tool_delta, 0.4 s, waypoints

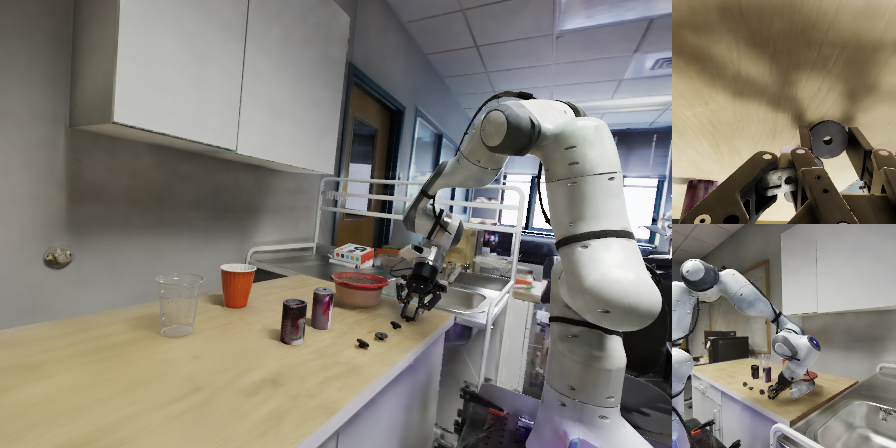R 239 295 912, -36 75 -56, 84 0 -55, 33. Camera 464, 1 6 100, 100 -9 0

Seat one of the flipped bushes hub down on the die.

R482497485500501500467
